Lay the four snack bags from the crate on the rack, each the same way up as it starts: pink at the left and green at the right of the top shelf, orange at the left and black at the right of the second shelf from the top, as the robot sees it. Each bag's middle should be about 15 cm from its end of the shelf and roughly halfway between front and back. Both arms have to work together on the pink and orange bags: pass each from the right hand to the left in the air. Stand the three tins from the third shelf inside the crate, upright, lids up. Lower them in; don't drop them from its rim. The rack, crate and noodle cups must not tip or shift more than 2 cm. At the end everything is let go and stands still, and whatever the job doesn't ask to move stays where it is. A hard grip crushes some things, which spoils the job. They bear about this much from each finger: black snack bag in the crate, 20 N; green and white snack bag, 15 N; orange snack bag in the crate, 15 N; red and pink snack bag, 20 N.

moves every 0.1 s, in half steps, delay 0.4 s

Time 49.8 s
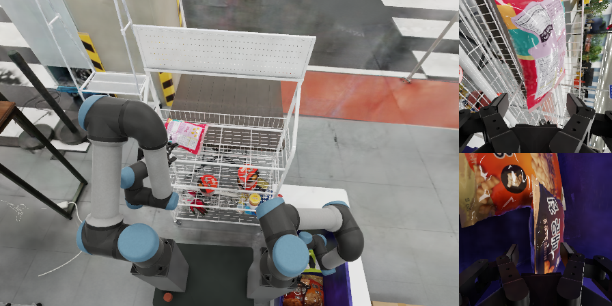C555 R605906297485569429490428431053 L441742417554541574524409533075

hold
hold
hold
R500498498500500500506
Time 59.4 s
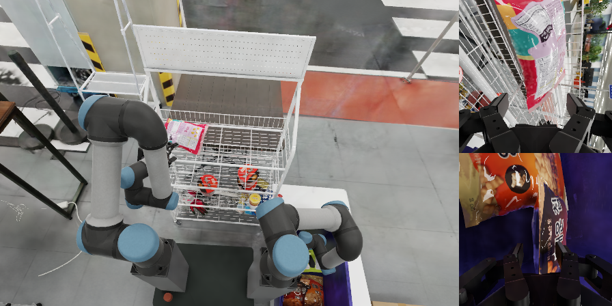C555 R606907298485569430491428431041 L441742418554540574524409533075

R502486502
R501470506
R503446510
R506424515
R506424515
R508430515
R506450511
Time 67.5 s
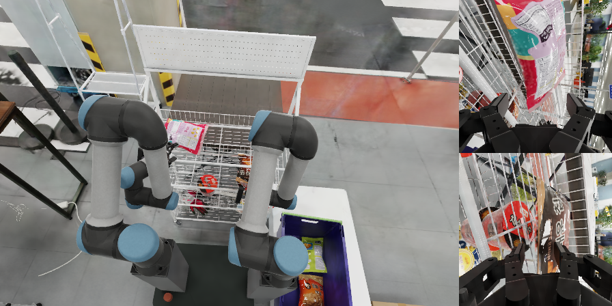C555 R537812416507546588518412544043 L441742418554540574524409533075

hold
hold
hold
hold
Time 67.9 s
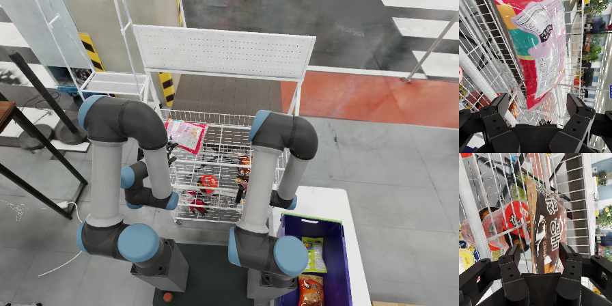C555 R537812416507546588518412544052 L441742418554540574524409533075

hold
R500500500500500500512
R500500500500500500512
R500498486500500500512
R498498469500500500512
R496494443500500500507
R496492419
R501494399500504502500
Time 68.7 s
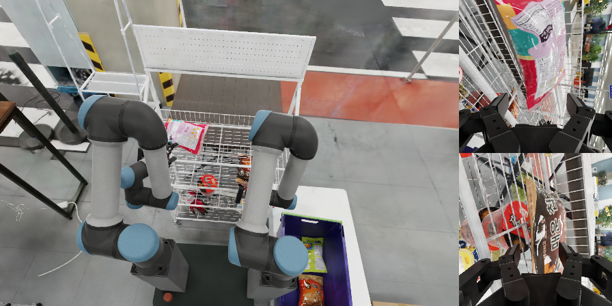C555 R537812416507546588518412544055 L441742418554540574524409533075

R506498386498506502500
R538510388489522508513
R572522395482538514512
R614538399474560523512
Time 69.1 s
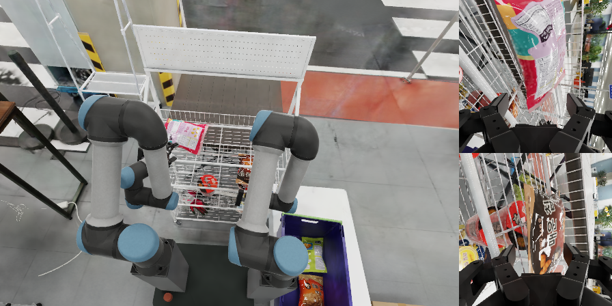C555 R537811411507546589518412544064 L441742418554540574524409533075

R648552402468580528512
R670562399467594532515
R683566395467604534509
R689566394471610532509
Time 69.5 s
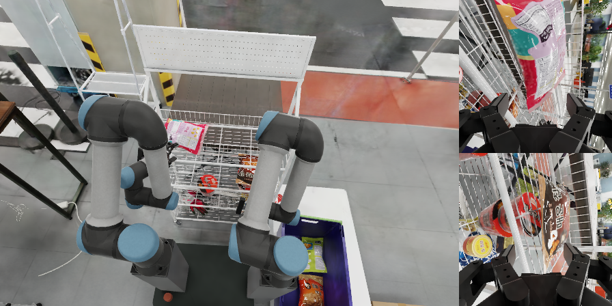C555 R541811398512549586524414545067 L441742418554540574524409533075

R691564392476614529509
R692564390480616525500
R692564388482618524500
R688568386487618520500
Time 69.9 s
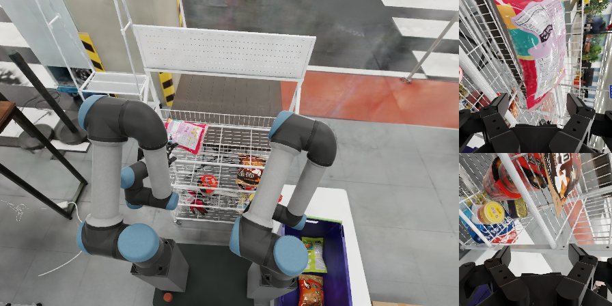C555 R560818386534563570550425543078 L441742418554540574524409533075

R685572383487618518500
R677582382489616517500
R671592379488612514500
R657608379488608514500
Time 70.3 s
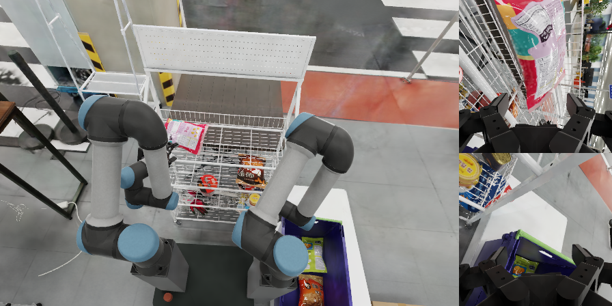C555 R583825374553573542574435519085 L441742418554540574524409533075

R645622378488602514500
R627640377486594514500
R611652377486588514500
R590668380484578514500
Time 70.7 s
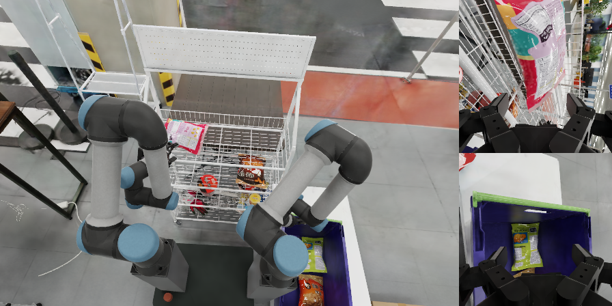C555 R604835360561579510579441485085 L441742418554540574524409533075

R572678381482570514500
R553686384480560513500
R541692387480552513500
R530694391480546511500
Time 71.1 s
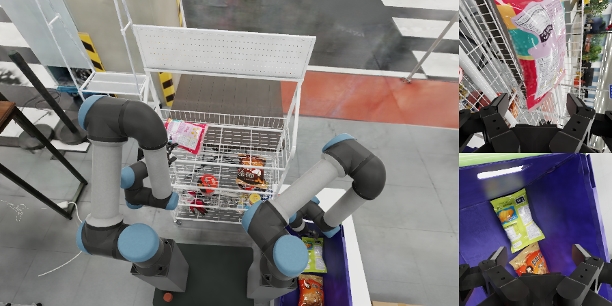C555 R621850346554582483571444458085 L441742418554540574524409533075

R521696396480542509500
R515680409481534507500
R510664421483530504500
R505630438488522502500
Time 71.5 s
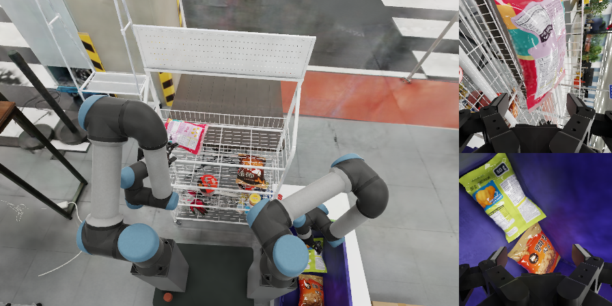C555 R629872333543583463561444445085 L441742418554540574524409533075

R501600454490516501500
R498566469494510501500
R497540481496506499500
R495524489
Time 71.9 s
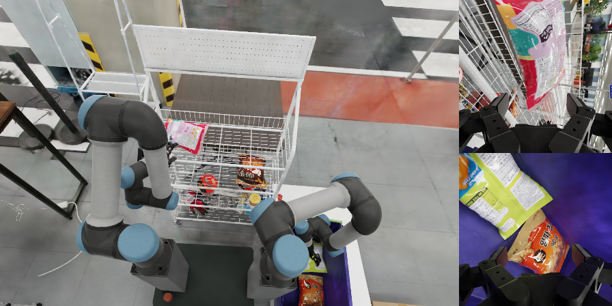C555 R632893322534580451554441440085 L441742418554540574524409533075

R495514493
R495508493
R497506495
R497504495
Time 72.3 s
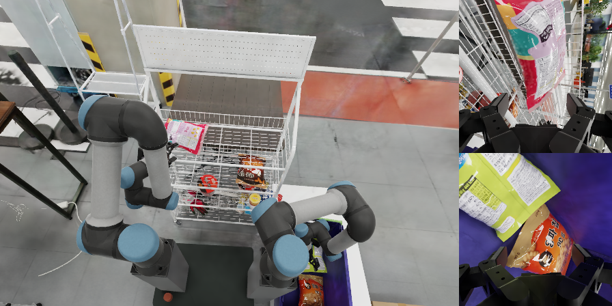C555 R632902318531579447551439440085 L441742418554540574524409533075

R498502498
hold
hold
hold
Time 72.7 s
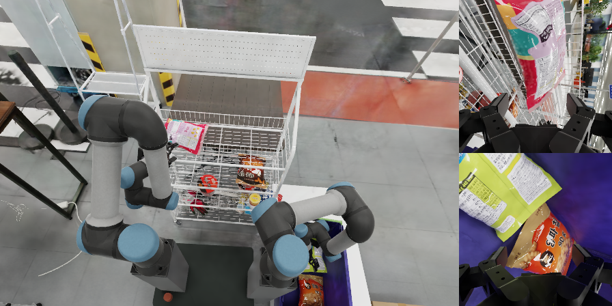C555 R632903317531579447551439440085 L441742418554540574524409533075

hold
R503516496498500500500
R503532490496502499500
R503562482492504497500
R504586474490506497500
R503600466489510494500
R504606460487514494500
R503590462487514494500
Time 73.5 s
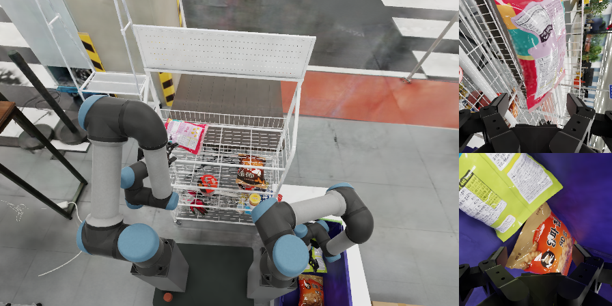C555 R632905317531578446550438440085 L441742418554540574524409533075

R501572466489514494500
R503546464490510497500
R506528460492506497500
R509514453494504497500
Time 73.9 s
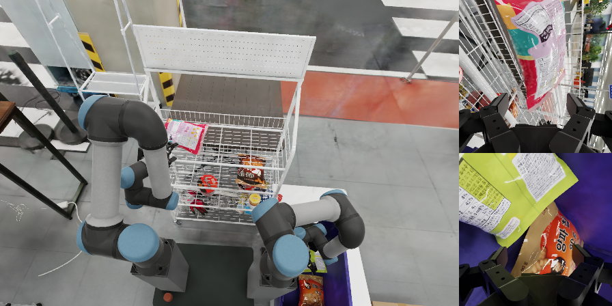C555 R632915314531575442547435441085 L441742418554540574524409533075

R512506445494502497500
R515498441495502495500
R513494439495504493500
R517486442497506490500
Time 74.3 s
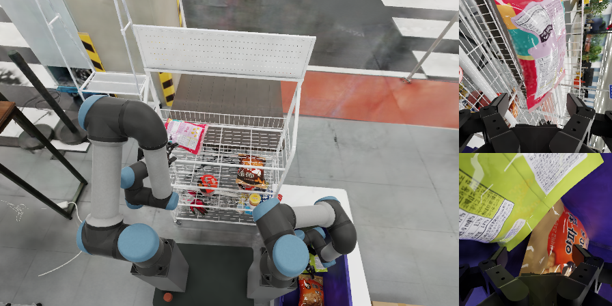C555 R633923309529572437543431441085 L441742418554540574524409533075

R516478446500508486500
R515468452503512482500
R514458458503514478500
R511450463504518472500
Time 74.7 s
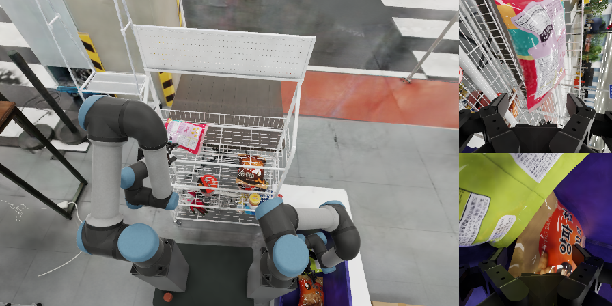C555 R634924302530570435541429442085 L441742418554540574524409533075

R511442467507520465500
R508434471511526455500
R504428474514530447500
R502424474516532446500
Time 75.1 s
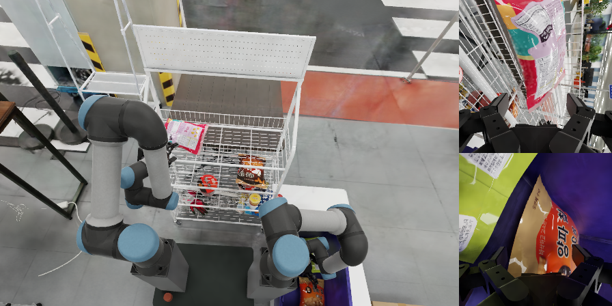C555 R635921296531568434535427441085 L441742418554540574524409533075

R500420474516532448500
R499422467515530456500
R498424461511526463500
R498434459508522473500
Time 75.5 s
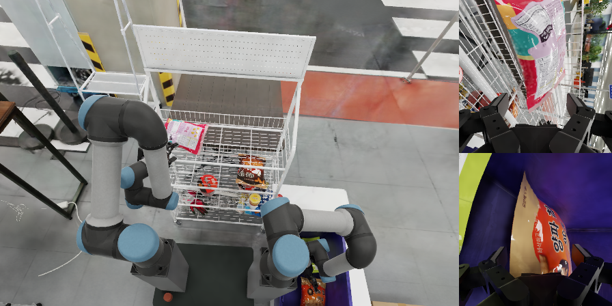C555 R635914292536565433514425435085 L441742418554540574524409533075

R498444461507518479500
R499464482504512486500
R500480502503508490500
R503490510503504494481
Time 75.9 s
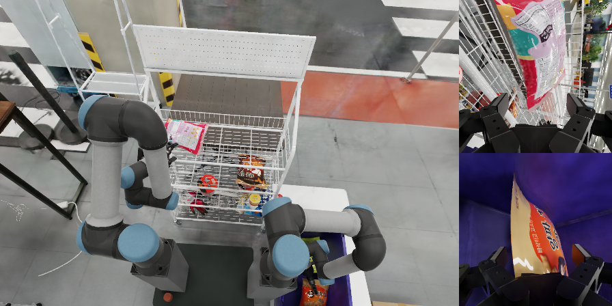C555 R634905288539562432492429430085 L441742418554540574524409533075

R505496511501502496481
R505498509500500498481
R505498505
R505498505500500500488
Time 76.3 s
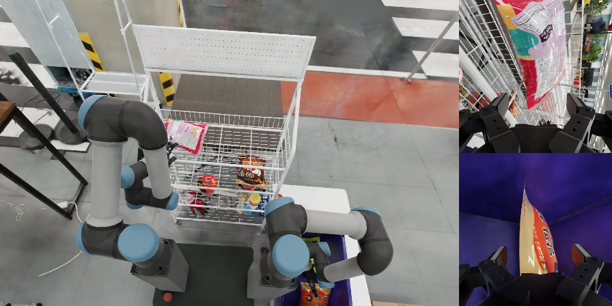C555 R633901285539561431483431430085 L441742418554540574524409533075

R504498503
R504498503
R504498501
R504498501
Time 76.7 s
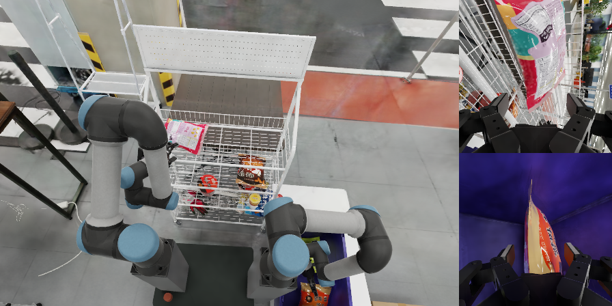C555 R634900286540561431482432430066 L441742418554540574524409533075

hold
hold
hold
hold
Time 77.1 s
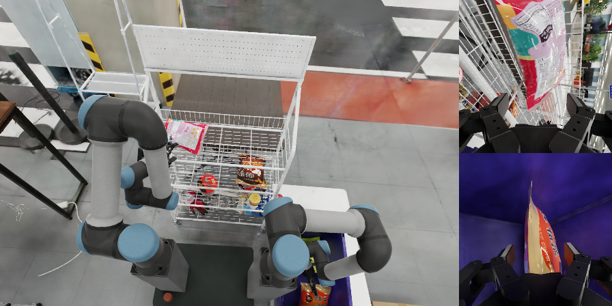C555 R634900286539561431482431430066 L441742418554540574524409533075

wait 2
R499502504
R499504508
R499504508500500500491
R497504508500500500491
R495504505500500500491
R493504503
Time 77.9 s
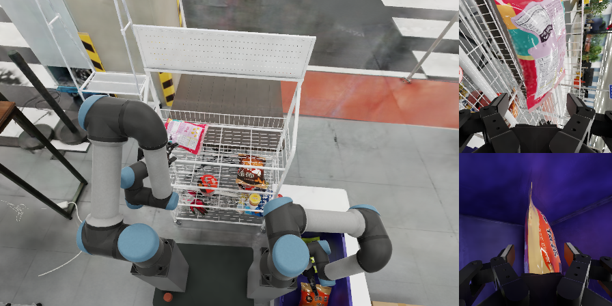C555 R634900287539561431482432429066 L441742418554540574524409533075

R492504501
R492504499
R492504499
R494502499
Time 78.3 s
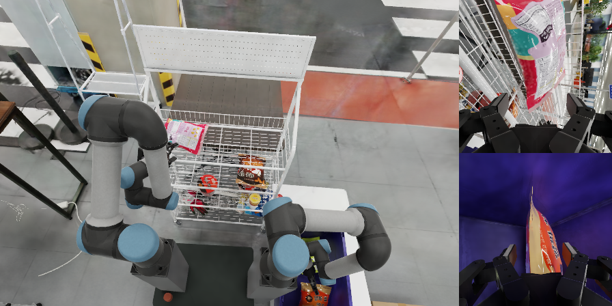C555 R635900287540560431481432429059 L441742418554540574524409533075

R496502499
hold
hold
hold
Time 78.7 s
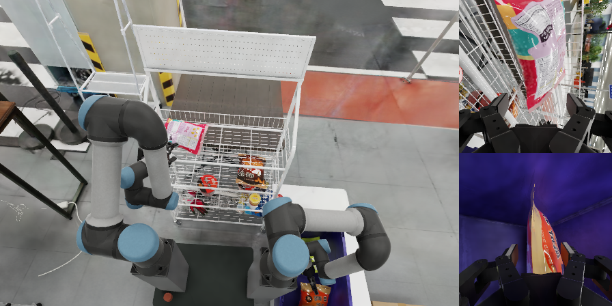C555 R634901288540560431481432429057 L441742418554540574524409533075

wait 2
R500498498500500500506
R501496496500500500506
R502498500500500500496
R502500502
R504500503500500500495
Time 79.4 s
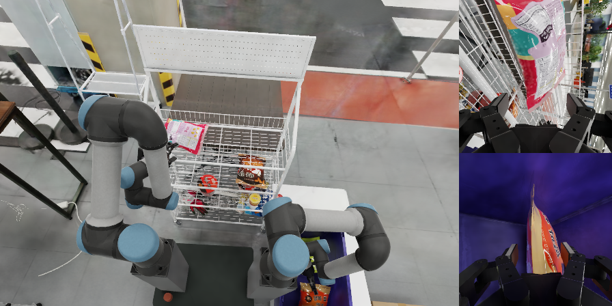C555 R634901287540561431482432429057 L441742418554540574524409533075

R504500503500500500492
hold
hold
hold
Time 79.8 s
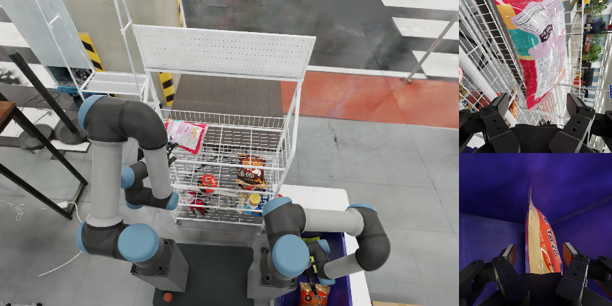C555 R634901287539561431482431430061 L441742418554540574524409533075

hold
hold
hold
R500498498500500500506
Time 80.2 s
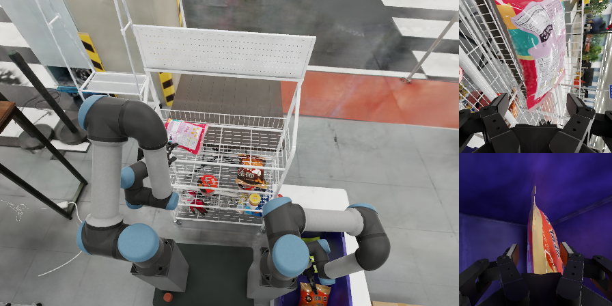C555 R634901288539561431482431430055 L441742418554540574524409533075

R499498496500500500506
R500498498
R500502502
R502502502500500500496
R502502502500500500494
R500502502500500500494
R500500500500500500494
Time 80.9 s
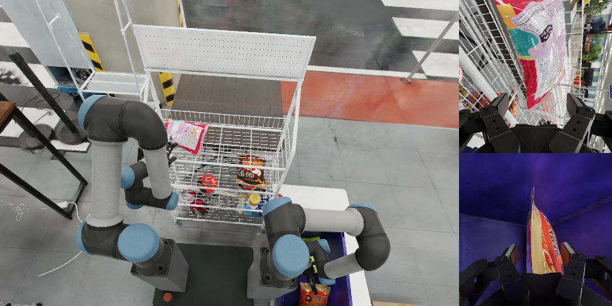C555 R634901287539560431482431430059 L441742418554540574524409533075

R498500500
hold
hold
hold
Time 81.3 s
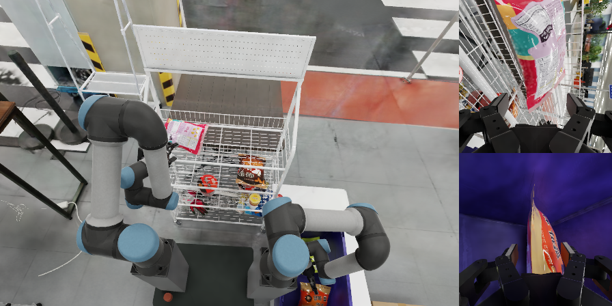C555 R634901288540560431482431430056 L441742418554540574524409533075

R496498497500500500506
R497498495500500500506
R498500498
R500502502
R502502502500500500496
R502502502500500500493
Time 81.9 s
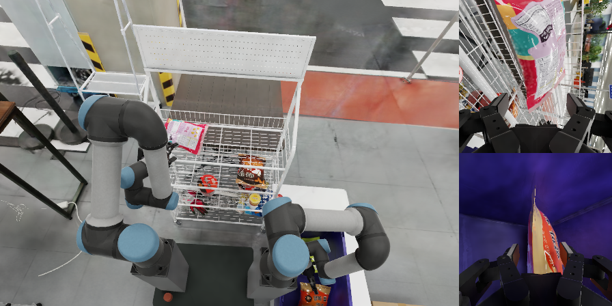C555 R634901288540560431482431430054 L441742418554540574524409533075

R502502502500500500493
R502500502500500500493
hold
hold
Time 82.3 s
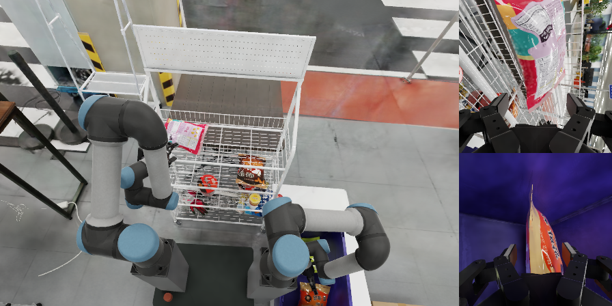C555 R634901288540560431482431430060 L441742418554540574524409533075

hold
hold
hold
R500498498500500500506
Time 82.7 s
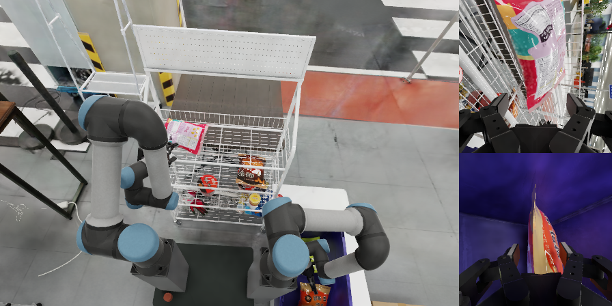C555 R634901288540560431482431430053 L441742418554540574524409533075

R501498496500500500506
R500500498
R502502500
R502502500500500500496
R502502500500500500493
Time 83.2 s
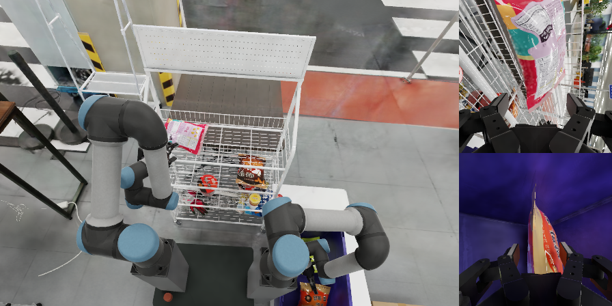C555 R634901288540560431482431430053 L441742418554540574524409533075

R500500500500500500493
R500500500500500500493
hold
hold
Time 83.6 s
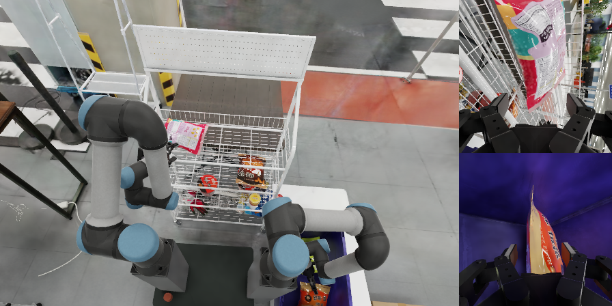C555 R634901288540560431482431430059 L441742418554540574524409533075

hold
hold
R498498498500500500506
R499498496500500500506
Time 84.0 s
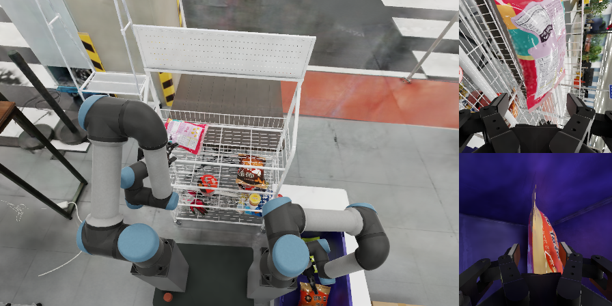C555 R634901288540560431482431430052 L441742418554540574524409533075

R498500500
R500502502
R502502502500500500496
R502502502500500500493
R502502502500500500493
R500500500500500500493
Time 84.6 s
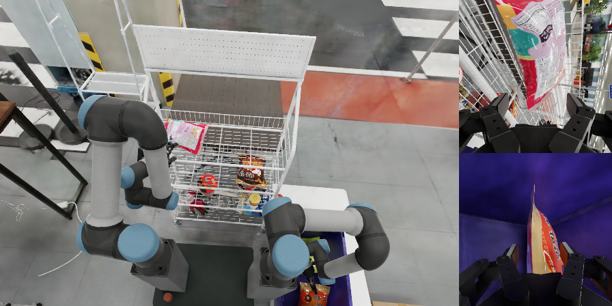C555 R634901288540560431482431430055 L441742418554540574524409533075

hold
hold
hold
hold
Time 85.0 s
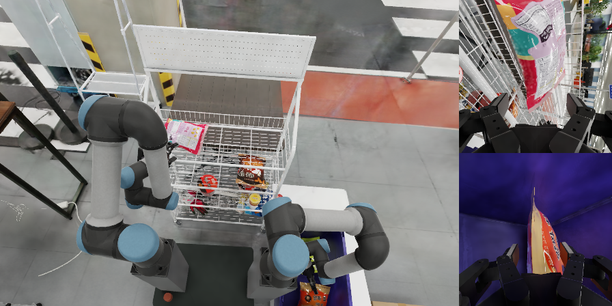C555 R634901288540560431482431430053 L441742418554540574524409533075

R500498498500500500506
R499496496500500500506
R500498498
R500500502
R504502503500500500496
R504502503500500500493
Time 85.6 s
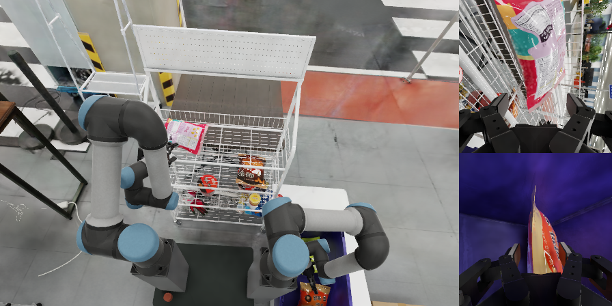C555 R634901288540560431481431430051 L441742418554540574524409533075

R504502503500500500493
R502500502500500500493
hold
hold
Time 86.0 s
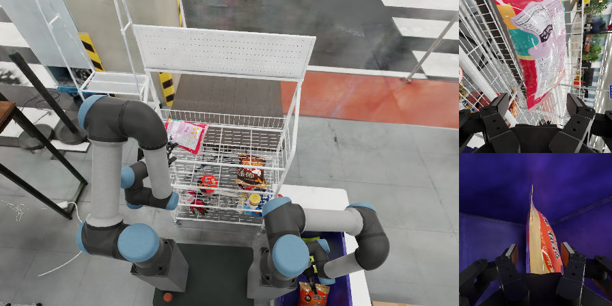C555 R634901288540560431482431430057 L441742418554540574524409533075

hold
hold
hold
R500498498500500500506
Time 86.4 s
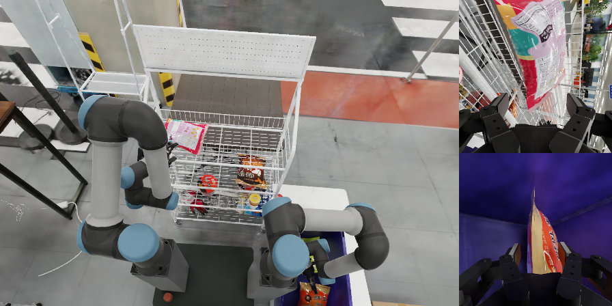C555 R634901288540560431482431430050 L441742418554540574524409533075

R501498496500500500506
R500500498
R502502500
R502502502500500500496
R502502502500500500493
R500500500500500500493
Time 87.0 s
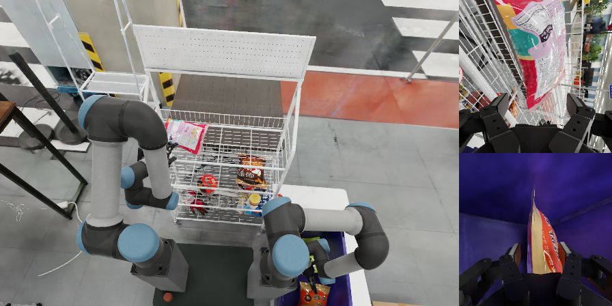C555 R634901288540560431482431430052 L441742418554540574524409533075

R500500500500500500493
hold
hold
hold
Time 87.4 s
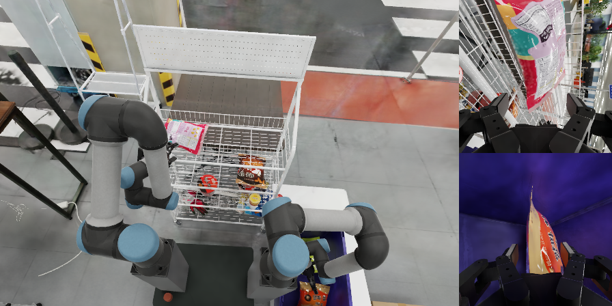C555 R634901288540560431482431430055 L441742418554540574524409533075

hold
R498498498500500500506
R499498496500500500506
R498500498
R500502502
R502502502502500500496
